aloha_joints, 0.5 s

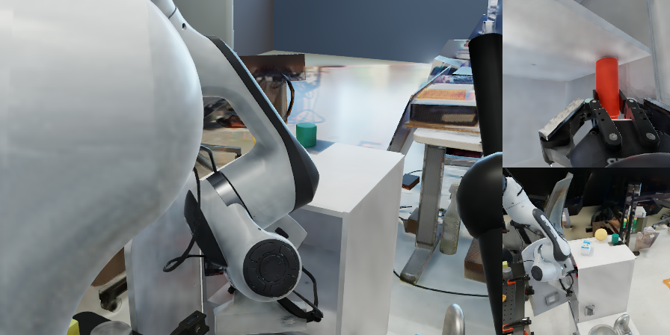R joints 47 62 -27 -110 158 123 -151, 623 282 -163, 64 60 -49, -68 73 0, 33. Camera -92 -243 341, 77 54 -35, 58 -82 0
[0.824, 1.074, -0.463, -1.913, 2.763, 2.147, -2.633, 0.37]

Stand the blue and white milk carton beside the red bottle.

[0.826, 1.081, -0.464, -1.916, 2.772, 2.135, -2.640, 0.66]
